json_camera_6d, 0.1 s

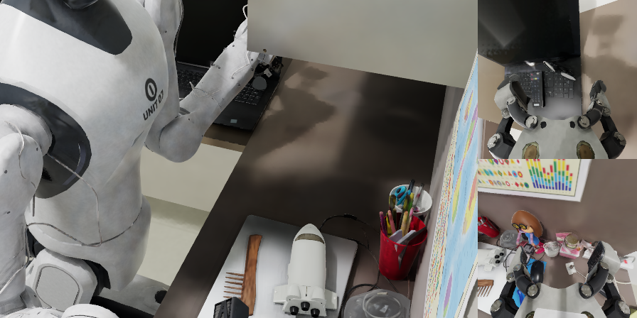R 50 297 725, 96 25 10, -9 63 -77, 120. L 53 -278 1646, 3 -1 100, 89 46 -2, 120. Camera 967, 0 -77 -64
{"right": {"position": [0.050, 0.297, 0.725], "rotation": [0.254, -0.734, -0.630, -0.086, 0.632, -0.770], "gripper": 0.120}, "left": {"position": [0.053, -0.278, 1.646], "rotation": [0.455, -0.890, -0.018, 0.890, 0.456, -0.025], "gripper": 0.120}}

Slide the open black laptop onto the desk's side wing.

{"done": true}
